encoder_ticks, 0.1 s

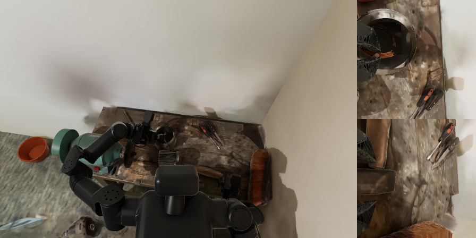R joints 63 -20 -17 -162 -49 41 -37, 248 -292 60, 71 -15 -69, -21 -98 -1, 64. L joints -61 54 -56 -109 123 55 46, 480 103 141, 40 -42 -81, -41 -88 25, 12. Camera -141 -29 1297, 54 3 -84, 3 -100 -1
2761,1817,1858,207,1494,2520,1632,64,1353,2663,1414,804,3452,2670,2567,12

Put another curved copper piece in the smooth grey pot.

2761,1817,1858,207,1494,2520,1632,65,1341,2569,1421,940,3409,2721,2518,0
